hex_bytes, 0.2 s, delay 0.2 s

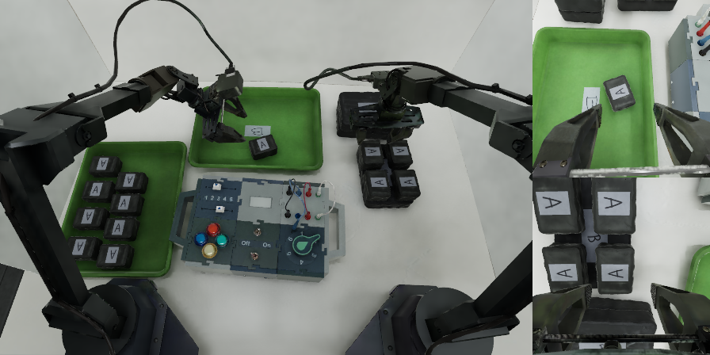R 251 629 408, 1 100 0, -100 1 -1, 66. L -77 614 444, 66 75 -2, -2 -1 -100, 66. Camera 746, -2 90 44, 100 2 0

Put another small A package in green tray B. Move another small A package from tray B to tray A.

7FD8057FA8088028010007F98037FD800800800000
